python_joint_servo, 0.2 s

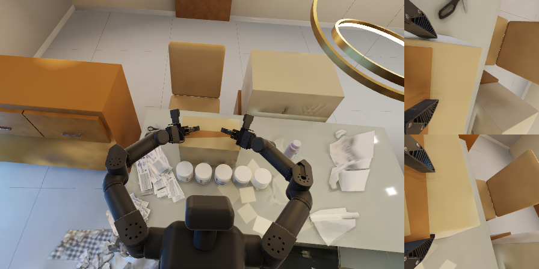R joints -83 -37 90 -73 -128 21 -31, 693 -116 200, 64 30 -71, 1 -92 -38, 108. L joints -85 37 -93 -75 130 20 32, 690 128 201, 65 -28 -70, 2 -92 38, 108. Camera -138 15 1385, 56 3 -83, 9 -100 3
right.servo_j([-1.444, -0.644, 1.566, -1.283, -2.233, 0.361, -0.538])
right.gripper.move(0.108)
left.servo_j([-1.483, 0.648, -1.630, -1.305, 2.268, 0.342, 0.553])
left.gripper.move(0.108)

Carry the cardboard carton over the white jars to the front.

right.servo_j([-1.473, -0.636, 1.543, -1.319, -2.262, 0.380, -0.538])
left.servo_j([-1.516, 0.636, -1.605, -1.338, 2.293, 0.374, 0.541])
